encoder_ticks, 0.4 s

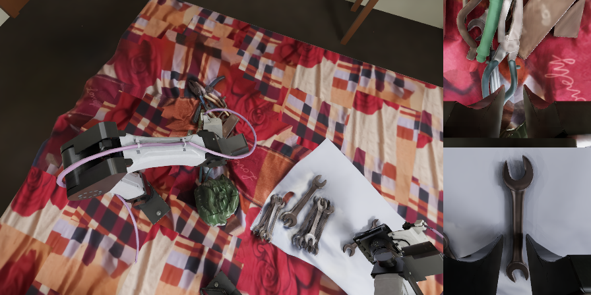R joints -20 115 74 -17 -7 -8, 435 -373 33, 54 -6 -84, -16 -99 -3, 32. L joints -23 93 50 -41 -23 -73, 261 159 32, 24 32 -91, 78 -62 -1, 26. Camera 155 4 756, 21 22 -95, 73 -68 0
1816,3355,2892,1857,1965,1952,32,1786,3103,2614,1583,1784,1217,26

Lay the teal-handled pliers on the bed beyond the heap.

1778,3261,3005,1615,1967,1915,32,1800,3142,2591,1646,1786,1235,26
